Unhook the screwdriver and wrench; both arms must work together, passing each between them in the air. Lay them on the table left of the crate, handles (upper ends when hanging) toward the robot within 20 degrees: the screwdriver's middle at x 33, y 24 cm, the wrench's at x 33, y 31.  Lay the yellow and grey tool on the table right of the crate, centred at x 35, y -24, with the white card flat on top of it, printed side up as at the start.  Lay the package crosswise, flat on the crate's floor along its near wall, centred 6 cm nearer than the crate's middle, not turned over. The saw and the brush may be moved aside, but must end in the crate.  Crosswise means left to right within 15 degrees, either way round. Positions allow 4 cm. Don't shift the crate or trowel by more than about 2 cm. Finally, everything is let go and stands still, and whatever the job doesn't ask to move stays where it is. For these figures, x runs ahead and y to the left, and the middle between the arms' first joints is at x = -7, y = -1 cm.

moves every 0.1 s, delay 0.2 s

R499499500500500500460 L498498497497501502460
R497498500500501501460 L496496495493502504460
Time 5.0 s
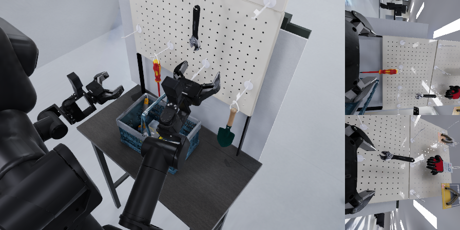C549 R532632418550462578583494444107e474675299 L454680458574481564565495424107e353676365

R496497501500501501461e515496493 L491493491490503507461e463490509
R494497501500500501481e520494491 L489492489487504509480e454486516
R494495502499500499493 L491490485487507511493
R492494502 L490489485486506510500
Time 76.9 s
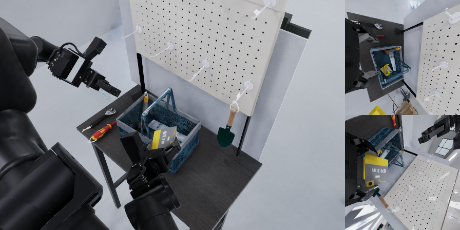C549 R503684379531530590589457484084e512632257 L453682438555579526566478428083e340637432

R513525495501507507490e490515498 L506512500497497504500
R514529497502508509490e488520500 L507516501497496505500
R515533496502508509490 L508517500497496505500
R516532497502507509490 L509517498496496505500
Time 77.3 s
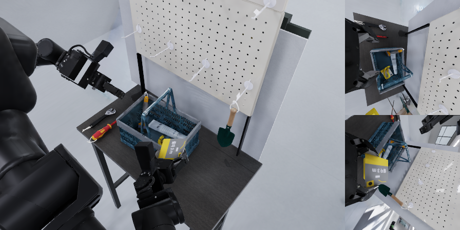C549 R509695377537532587591469473084e508637257 L455688440548584526572480433083e346642432

R516533498502508509490 L510518499496496506500
R516532498502508508490 L511518499497496505500
R515532498502507509490 L511518499497496505500
R517533498502508509490 L511519498497495506500
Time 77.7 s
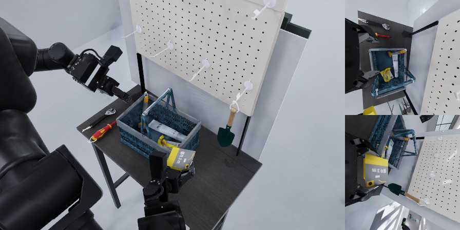C549 R516709377543534584590483461084e503646259 L459695440539589524578482439083e355647432

R517531498502508508490 L511518498497496505500
R514532498502507508490 L511518498496496505500
R513534498502506507490 L510518500496495506500
R510534498502505506490 L511517499497496505500
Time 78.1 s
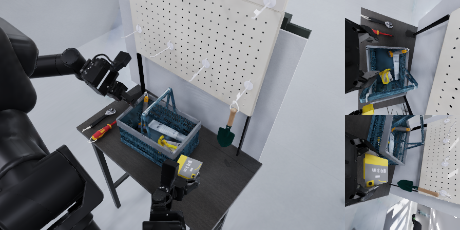C549 R521721376546537581588494452084e499653262 L463701440532592523582485445083e362650431

R507533498501503503490 L511517498497496505500e520500501
R504531499 L509517498497496505500e519498502
R502526500500501501490 L508514500498497505500
R502519501 L506511500499498504500
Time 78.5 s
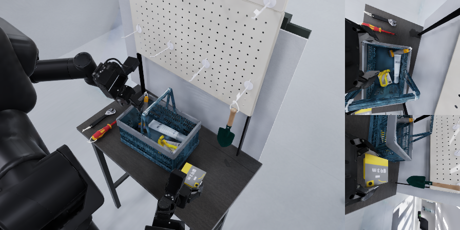C549 R524735375548538579585500448084e493660267 L467709440524595520587488452083e371652430

R501515501 L505510499498498503500
R501512501 L504510499498498503500
R500511501 L504509499499498503500
R500509501 L504508498499498502500e509494504
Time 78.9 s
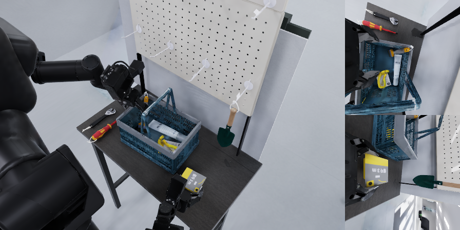C549 R524742375549538579585500447084e489664271 L470712440520596518589490455083e376651430

R500507501 L503507499e507492506
R500506501 L500506502500499503500
R500506502 L500507502499498503500
R499507502 L503507499499499503500
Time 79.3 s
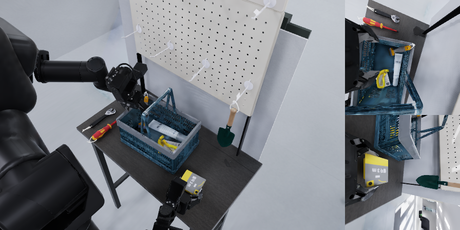C549 R524745375549538579585500447084e488666273 L471714440517597517590491457083e379651430

R499505501 L502505499
R500502501 L501503498
L499502499e500496503
R500499502 L498502499e500496504
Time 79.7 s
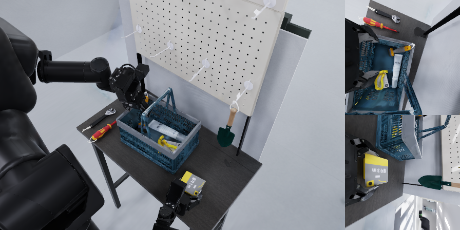C549 R524747375549538578585500447084e487667274 L472715440516597517591493458083e381650430

R499499502 L497501501
L498501500
hold
hold
